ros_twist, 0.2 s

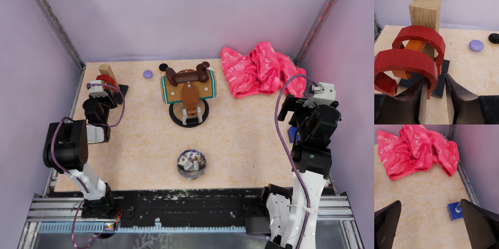R 266 -374 296, 95 -20 -25, -21 -98 0, 89. L 472 339 125, 100 4 -6, 5 -100 6, 23. Camera -161 -26 951, 49 2 -87, 0 -100 -3

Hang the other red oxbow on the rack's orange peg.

right_twist: {linear: {x: 0.000, y: 0.000, z: 0.000}, angular: {x: 0.00, y: 0.00, z: 0.00}}
right_gripper: {position: 0.090}
left_twist: {linear: {x: -0.013, y: 0.002, z: 0.003}, angular: {x: 0.01, y: 0.00, z: 0.01}}
left_gripper: {position: 0.027}
